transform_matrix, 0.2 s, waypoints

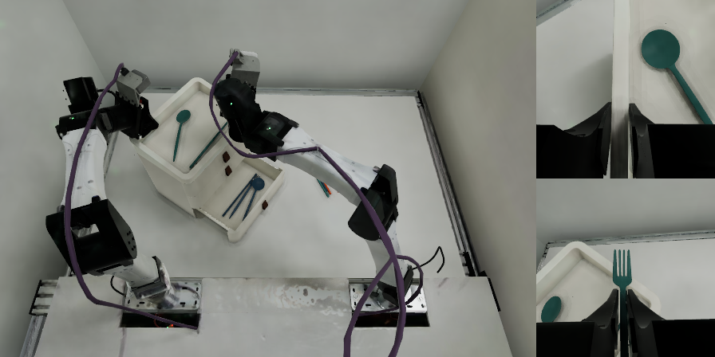R 419 116 343, 96 15 -23, 11 -98 -19, 6. L 392 335 267, 71 -48 -51, -55 -83 1, 16. Camera -182 37 964, 50 -1 -87, 0 -100 2
right matrix: 0.252 0.106 0.962 0.419 -0.158 -0.976 0.149 0.116 0.955 -0.189 -0.229 0.343; gripper: 0.006
left matrix: 0.434 -0.553 0.711 0.392 -0.274 -0.833 -0.481 0.335 0.858 0.014 -0.513 0.267; gripper: 0.016

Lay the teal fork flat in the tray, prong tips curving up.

right matrix: 0.218 0.150 0.964 0.425 -0.158 -0.970 0.186 0.155 0.963 -0.193 -0.187 0.340; gripper: 0.000
left matrix: 0.433 -0.554 0.711 0.392 -0.275 -0.833 -0.481 0.335 0.858 0.013 -0.513 0.267; gripper: 0.000
